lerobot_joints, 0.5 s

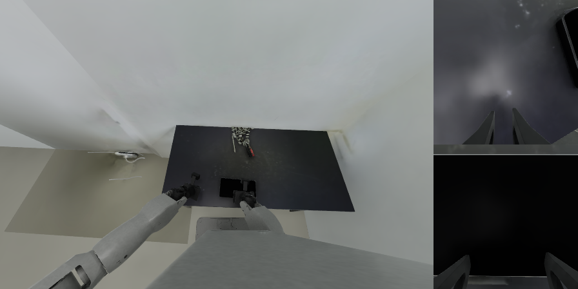R joints 22 -13 28 96 -44 -40 -43, 298 -87 59, 32 -2 -95, -7 -100 -1, 70. L joints -11 43 -41 -96 48 31 -9, 331 178 72, 34 -34 -88, -40 -90 19, 16. Torso joints -37. Base. Head 0 63. Camera 162 57 976, 46 1 -89, 1 -100 -1
{"right_j1.pos": 21.9, "right_j2.pos": -12.7, "right_j3.pos": 27.7, "right_j4.pos": 96.3, "right_j5.pos": -44.0, "right_j6.pos": -39.6, "right_j7.pos": -43.3, "right_grip.pos": 77, "left_j1.pos": -10.6, "left_j2.pos": 43.4, "left_j3.pos": -40.8, "left_j4.pos": -96.5, "left_j5.pos": 47.8, "left_j6.pos": 30.7, "left_j7.pos": -8.7, "left_grip.pos": 18, "t1.pos": -36.7, "forward.pos": 0.0, "left.pos": 0.0, "turn_left.pos": 0.0, "pan.pos": 0.0, "tilt.pos": 62.6}

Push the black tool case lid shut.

{"right_j1.pos": 21.7, "right_j2.pos": -12.7, "right_j3.pos": 27.9, "right_j4.pos": 96.2, "right_j5.pos": -43.8, "right_j6.pos": -39.2, "right_j7.pos": -43.1, "right_grip.pos": 78, "left_j1.pos": -10.6, "left_j2.pos": 43.4, "left_j3.pos": -40.8, "left_j4.pos": -96.5, "left_j5.pos": 47.8, "left_j6.pos": 30.7, "left_j7.pos": -8.7, "left_grip.pos": 18, "t1.pos": -36.7, "forward.pos": 0.0, "left.pos": 0.0, "turn_left.pos": 0.0, "pan.pos": 0.0, "tilt.pos": 62.6}
